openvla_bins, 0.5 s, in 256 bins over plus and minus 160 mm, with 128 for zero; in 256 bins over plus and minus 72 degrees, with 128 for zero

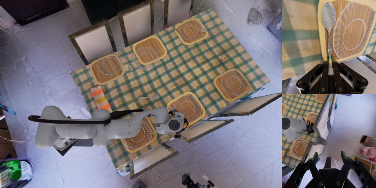R 288 454 919, 31 -10 95, 76 63 -18, 88. L 311 238 1380, 32 14 94, 81 -56 -19, 11. Camera 1412, 0 -29 -96

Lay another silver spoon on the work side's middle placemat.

128 128 128 128 128 128 255 132 127 127 128 128 128 7
